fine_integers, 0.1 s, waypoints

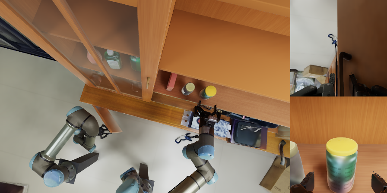R 676 -550 869, 90 -4 -43, -4 -100 0, 87. L 361 84 193, 15 -83 -53, 99 17 1, 24. Camera 444 -223 1919, 18 4 -98, 22 -98 0
67557,-55033,86928,26315,-500,16698,8710,36055,8437,19315,14498,17117,-7956,2439

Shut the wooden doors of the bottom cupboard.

67517,-55021,86948,26312,-474,16693,8746,46803,1620,19315,11091,18954,-6143,2406
